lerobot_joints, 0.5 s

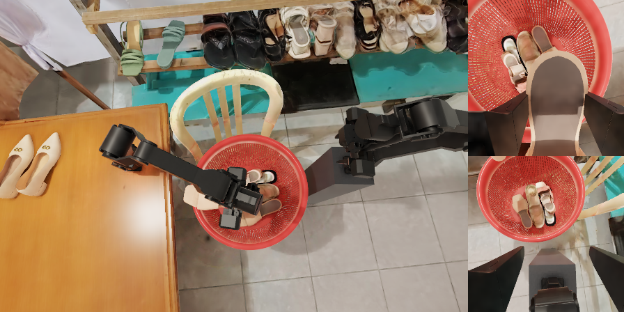R joints 5 41 62 -87 3 6, -3 -276 203, 1 41 -91, 100 -3 0, 71. L joints -21 110 82 -49 -3 -13, -139 15 58, -3 -23 -97, -99 13 0, 47. Camera -229 16 921, 27 2 -96, 1 -100 -1
{"right_j1.pos": 5.4, "right_j2.pos": 40.8, "right_j3.pos": 62.0, "right_j4.pos": -87.1, "right_j5.pos": 2.7, "right_j6.pos": 6.1, "right_grip.pos": 82, "left_j1.pos": -21.4, "left_j2.pos": 110.5, "left_j3.pos": 82.1, "left_j4.pos": -48.6, "left_j5.pos": -3.2, "left_j6.pos": -13.3, "left_grip.pos": 55}

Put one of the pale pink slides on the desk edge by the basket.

{"right_j1.pos": 4.3, "right_j2.pos": 41.7, "right_j3.pos": 62.1, "right_j4.pos": -87.0, "right_j5.pos": 2.4, "right_j6.pos": 5.1, "right_grip.pos": 82, "left_j1.pos": -23.8, "left_j2.pos": 108.5, "left_j3.pos": 81.5, "left_j4.pos": -50.5, "left_j5.pos": -2.4, "left_j6.pos": -11.9, "left_grip.pos": 6}
